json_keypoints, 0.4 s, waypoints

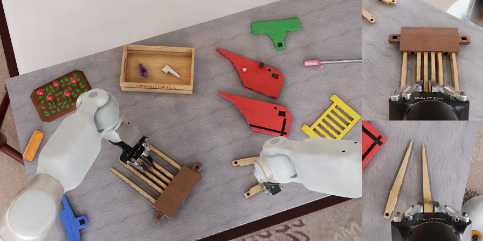R 373 -274 100, 0 0 -100, -97 -23 0, 17. L 503 21 99, -37 -29 -88, -63 78 0, 15. Camera 164 15 1458, 32 -8 -95, -25 -97 0
{"right": {"points": [372.9, -273.4, 219.7, 390.7, -269.5, 99.7, 355.0, -277.9, 99.7]}, "left": {"points": [546.5, 55.8, 205.2, 491.5, 34.6, 99.1, 513.7, 7.1, 99.0]}}

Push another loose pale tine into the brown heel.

{"right": {"points": [374.1, -273.2, 263.5, 383.6, -271.0, 143.5, 364.1, -275.5, 143.5]}, "left": {"points": [546.6, 55.9, 205.1, 491.8, 34.4, 99.1, 513.5, 7.6, 98.9]}}
